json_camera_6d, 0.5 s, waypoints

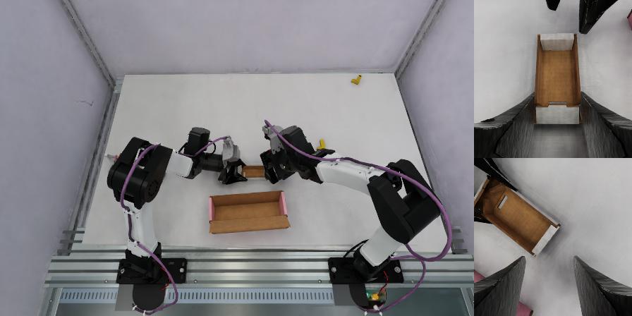R 115 43 1012, -46 0 89, 80 -45 41, 51. L 25 47 1043, 96 14 23, -1 87 -50, 45. Camera 946, -4 -50 -87
{"right": {"position": [0.115, 0.043, 1.012], "rotation": [-0.400, -0.893, -0.205, 0.795, -0.449, 0.407], "gripper": 0.051}, "left": {"position": [0.025, 0.047, 1.043], "rotation": [0.268, -0.475, -0.838, -0.011, 0.868, -0.496], "gripper": 0.045}}

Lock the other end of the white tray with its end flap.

{"right": {"position": [0.100, 0.032, 1.005], "rotation": [-0.434, -0.629, -0.645, 0.307, -0.776, 0.550], "gripper": 0.062}, "left": {"position": [0.025, 0.047, 1.043], "rotation": [0.269, -0.475, -0.838, -0.011, 0.868, -0.496], "gripper": 0.034}}
